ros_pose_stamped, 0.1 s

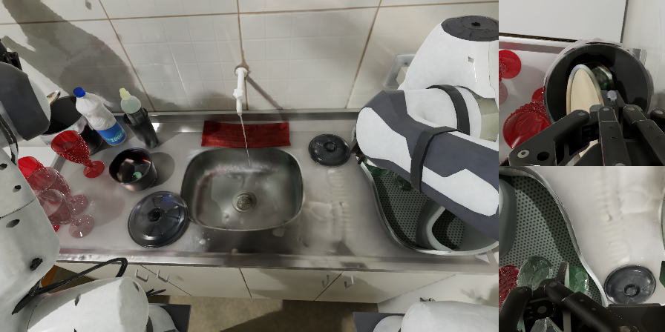R 352 -249 381, 9 -2 -100, 25 97 0, 88. L 609 741 412, 0 9 -100, 99 11 1, 7. Camera 2 -1 914, 55 8 -83, 4 -100 -7
right_pose: {position: {x: 0.3523, y: -0.2491, z: 0.3814}, orientation: {x: 0.127, y: 0.991, z: -0.007, w: 0.044}}
right_gripper: {position: 0.0876}
left_pose: {position: {x: 0.6095, y: 0.7414, z: 0.4116}, orientation: {x: -0.667, y: -0.744, z: -0.035, w: 0.030}}
left_gripper: {position: 0.0065}

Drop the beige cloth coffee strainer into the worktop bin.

right_pose: {position: {x: 0.3523, y: -0.2491, z: 0.3814}, orientation: {x: 0.127, y: 0.991, z: -0.006, w: 0.044}}
right_gripper: {position: 0.0878}
left_pose: {position: {x: 0.6192, y: 0.7441, z: 0.4085}, orientation: {x: -0.666, y: -0.744, z: -0.035, w: 0.030}}
left_gripper: {position: 0.0001}
